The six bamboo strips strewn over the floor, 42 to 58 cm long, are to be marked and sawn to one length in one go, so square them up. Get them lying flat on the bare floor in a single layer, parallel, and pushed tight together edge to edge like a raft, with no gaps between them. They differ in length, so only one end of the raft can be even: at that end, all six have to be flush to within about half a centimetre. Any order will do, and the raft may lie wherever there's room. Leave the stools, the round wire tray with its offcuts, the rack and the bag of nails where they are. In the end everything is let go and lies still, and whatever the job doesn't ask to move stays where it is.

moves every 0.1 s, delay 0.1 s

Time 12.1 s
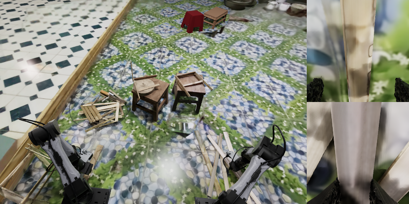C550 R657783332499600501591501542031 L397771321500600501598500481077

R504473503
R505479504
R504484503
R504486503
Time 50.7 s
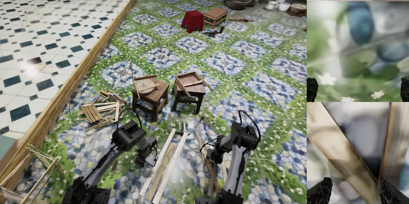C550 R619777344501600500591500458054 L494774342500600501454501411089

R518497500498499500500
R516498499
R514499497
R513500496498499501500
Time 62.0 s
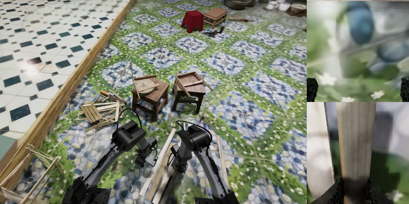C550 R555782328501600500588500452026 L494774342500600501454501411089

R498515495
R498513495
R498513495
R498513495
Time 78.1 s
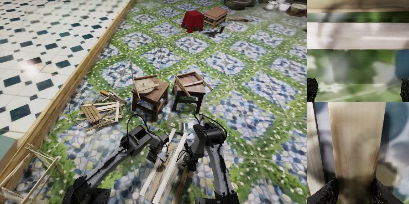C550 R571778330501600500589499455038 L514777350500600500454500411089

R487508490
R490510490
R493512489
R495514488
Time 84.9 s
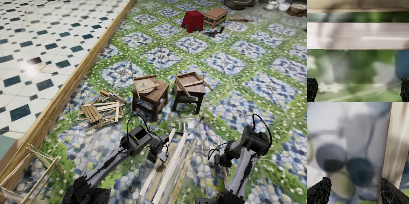C550 R631777336501600501599499486056 L514777350500600500454500411089

R517501496497498501500
R516501497497498501500
R515500497497498501500
R514500496497498501500
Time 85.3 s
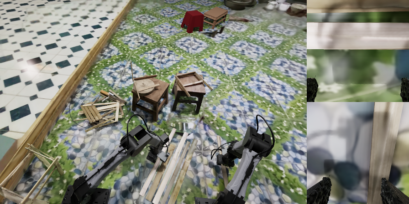C550 R635777337501600502599499487056 L514777350500600500454500411089

R513500495497498501500
R513500494497498501500
R513501494497498501505
R513501495497498501500
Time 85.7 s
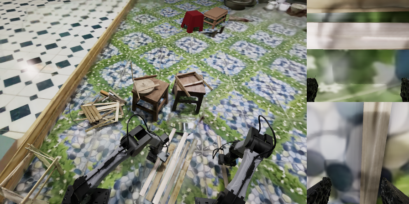C550 R638777338501600502599499488058 L514777350500600500454500411089

R513501496498499501500
R513500497
R512500497498500500500
R509500497
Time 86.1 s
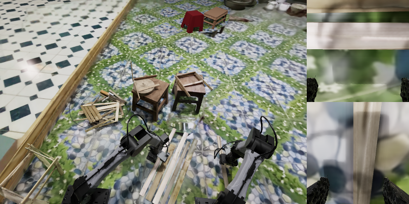C550 R641777338502600502599499488060 L514777350500600500454500411089

R507501495
R506501494
R506501494
R506500494
R506500495
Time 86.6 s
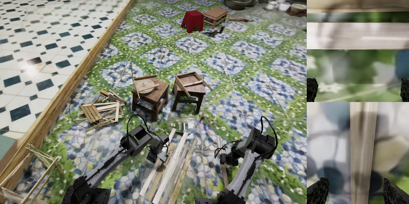C550 R642777339502600502599499488060 L514777350500600500454500411089

R505500495
R503501496
R500501497
hold
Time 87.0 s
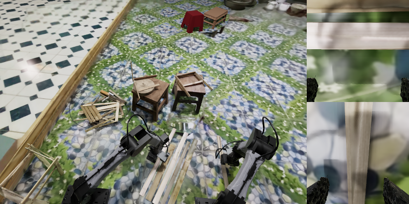C550 R643777337501600501599500488060 L514777350500600500454500411089

hold
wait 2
R501504501
R501508501
R500511501501501500495
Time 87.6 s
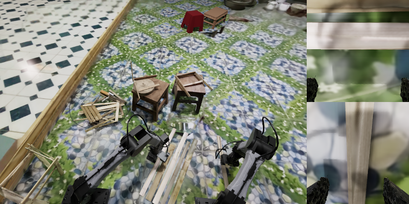C550 R643778337500600500599500488060 L514777350500600500454500411089

R500512501501501500495
R502510503
R504509506503501498500
R504507507503501498500
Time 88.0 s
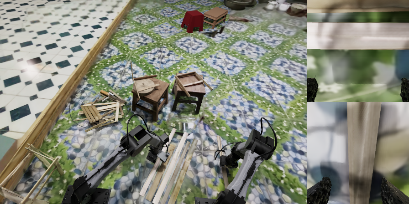C550 R641782336499600498599501488056 L514777350500600500454500411089

R505508507503501498500
R505508507503501498500
R505508507503501498500
R504508506503501498500
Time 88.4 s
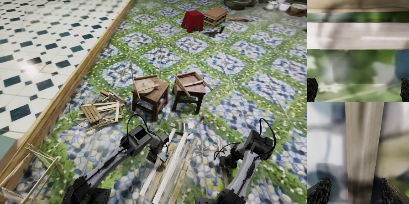C550 R641785336499600498599501488056 L514777350500600500454500411089

R505508507504501498500
R505505507504501498500
R505503507504501498500
R505501508504501498500
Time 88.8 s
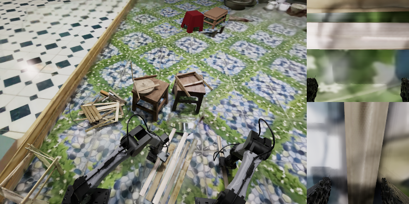C550 R641786335499600498599501488056 L514777350500600500454500411089

R505500508504501498500
R505500507503501498500
R505500507503501498500
R504500506503501498500
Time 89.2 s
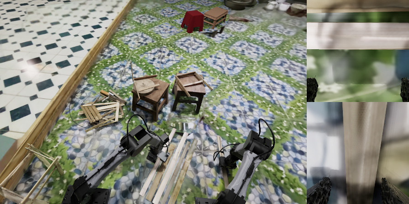C550 R642786336500600499599500488056 L514777350500600500454500411089

R503500504
R501501502
hold
hold
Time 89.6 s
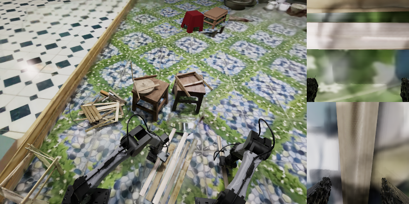C550 R643786338501600501599499488056 L514777350500600500454500411089

R498501498
R498500498
R498500498
R498500498
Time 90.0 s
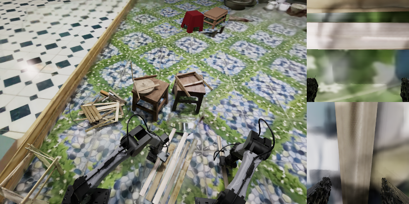C550 R643786338501600501599499488056 L514777350500600500454500411089

R498500498
R498500498
R498500498
R499500498499500501460
R499500499499500501460
R500500499500500500480
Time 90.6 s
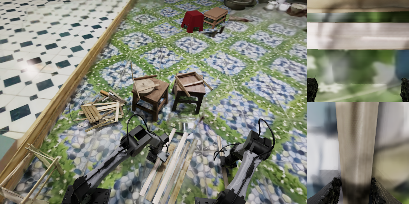C550 R643787337501600501599499488032 L514777350500600500454500411089

R500499499500500500488
R499499499500500500488
R499499499500499500488
R500497500
R501494501
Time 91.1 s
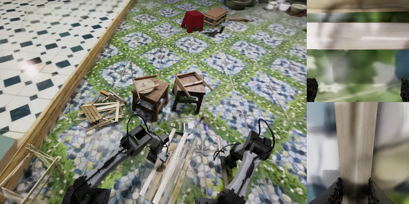C550 R643787337502600501599498488028 L514777350500600500454500411089

R503484504
R505474507501500499490
R502471503500500500490
R501468501
R504473506
R506478508
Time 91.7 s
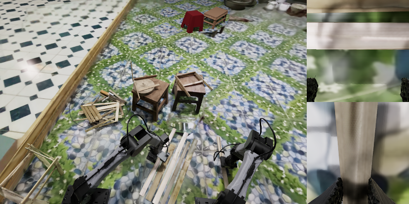C550 R641783334500600498599500487028 L514777350500600500454500411089

R508483511
R508483511
R508483511
R508483511
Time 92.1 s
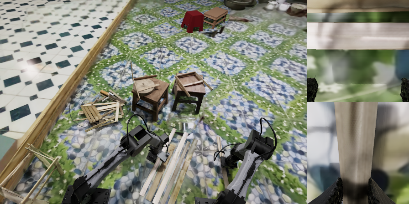C550 R641782334500600498599500487028 L514777350500600500454500411089

R507485510
R505491507
R501497501
R499501498
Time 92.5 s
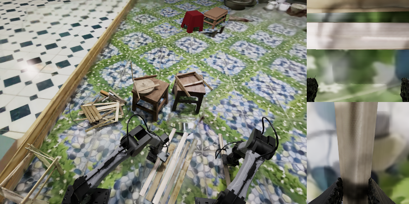C550 R643778338502600501599498487028 L514777350500600500454500411089

R499502498
hold
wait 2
R494498506501503500490
R488494513502507499490
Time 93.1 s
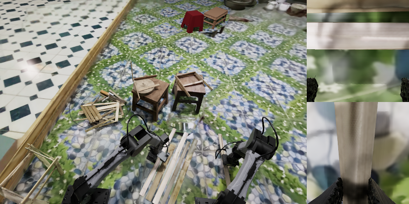C550 R643778337502600501599498487028 L514777350500600500454500411089

R476493517503510499490
R467491521503511499490
R462492524504510499490
R462495525504511498490
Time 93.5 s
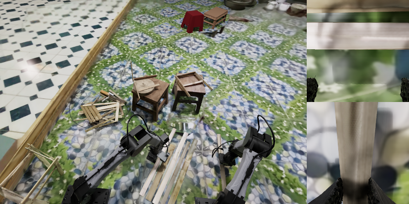C550 R635777338500600499598500480028 L514777350500600500454500411089

R462497523504511498490
R461498521504511499490
R460498521504510499490
R461497521504510499490
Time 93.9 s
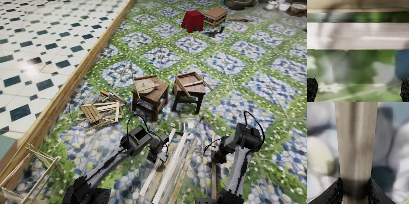C550 R621777342500600497596499473028 L514777350500600500454500411089

R461496522505510499490
R460496521505510499490
R459496519506510499490
R458496519506510499490
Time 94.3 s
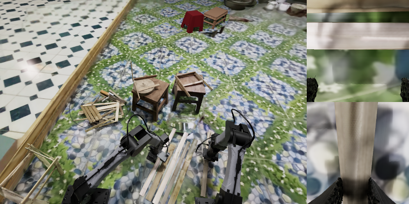C550 R608777345500600497594499467028 L514777350500600500454500411089

R458495516507510500490
R458494515508510500490
R459494510509510500490
R460495507510510501490
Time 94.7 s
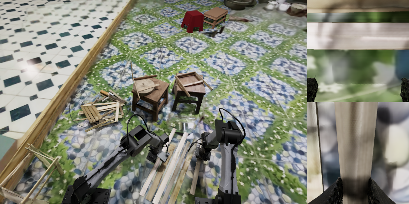C550 R594777346501600498592499460028 L514777350500600500454500411089

R463498501511509501490
R466500497511508502490
R471502492510507502490
R473502489510506503490
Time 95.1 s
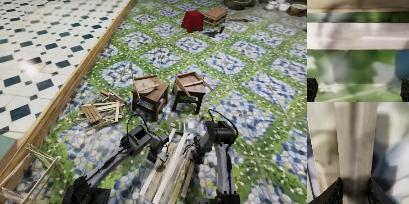C550 R583778339501600501589499455028 L514777350500600500454500411089

R477502487509504503490
R480501486508503503490
R483501483505501502490
R486502479503500501490
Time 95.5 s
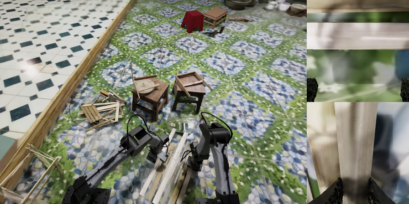C550 R579778329501600502588500453028 L514777350500600500454500411089

R488502478502499501490
R490503477501500501490
R492504480501500501490
R492505484501501501490
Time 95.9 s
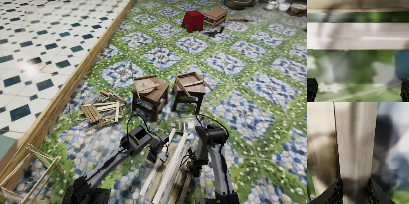C550 R576778320501600500589499454028 L514777350500600500454500411089

R493508487
R494510488
R495512488
R496513487
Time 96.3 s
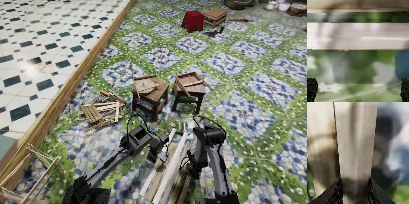C550 R575779318501600501589500454028 L514777350500600500454500411089

R496514488
R497514489
R497514491
R497514494
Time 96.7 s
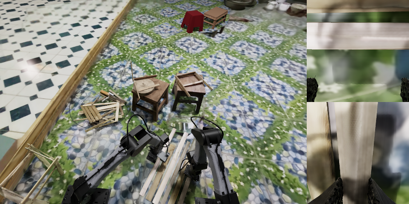C550 R575781316501600501588499453028 L514777350500600500454500411089

R496515496
R495515498
R496512498
R496509499
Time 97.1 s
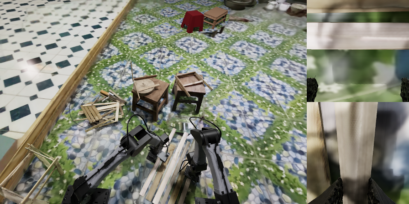C550 R575784316501600500588499453028 L514777350500600500454500411089

R496508497
R496508497
R496508497
R496507497
R497506497
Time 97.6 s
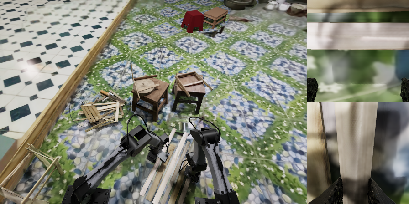C550 R575784316501600501588499453028 L514777350500600500454500411089

R498503499
R499501501
R499500501
hold
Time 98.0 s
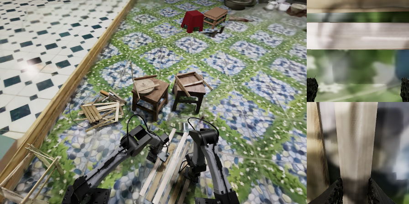C550 R574785315501600501588500453028 L514777350500600500454500411089

hold
hold
hold
R500500499499500501514 L500504500
R500500499499500500507 L501507501
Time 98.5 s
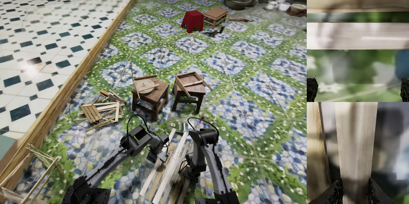C550 R574785315501600502588500453029 L514777350500600500454500411089

L501510501501500499500
L502513501
R501497500 L502514501
R500495501500500500500 L502514502
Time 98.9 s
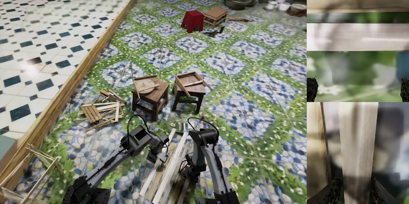C550 R574786316501600502588500453035 L513779350500600500454500411089

R500490503 L504512503
R499484505 L505511504
R499478507501500500500 L505511504
R498473508 L504512503
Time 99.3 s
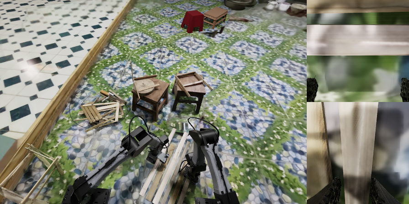C550 R574783317500600502588501453035 L513782350500600500454500411089

R501473505503499501514 L503512502
R505473500503498501514 L503512502
R509473494503498500523 L503509502
R510472496504498500516 L504506503
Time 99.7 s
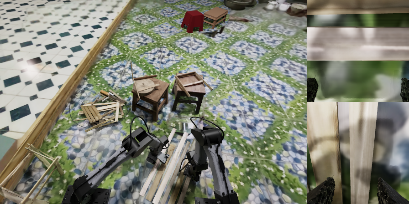C550 R574777316500600503589501454052 L513784350500600500454500411089

R511472499505498501523 L503504503
R512472500505498501515 L503504503
R512475497504498500519 L503504502
R510479495503498500512 L503504502
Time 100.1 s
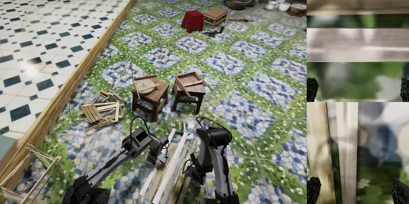C550 R578770312500600503589501454081 L514785350500600500454500411089

R507484497503498500506 L502504502
R506489497502499500505 L501503501
R505492499502500500505
R505493499501500500500
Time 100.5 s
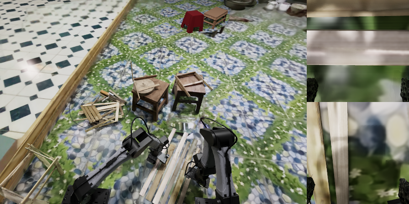C550 R580767307501600501589500455094 L514786350501600501454501411089

R504493499
R504493498501501500500
R504493497
R504494498501501500500
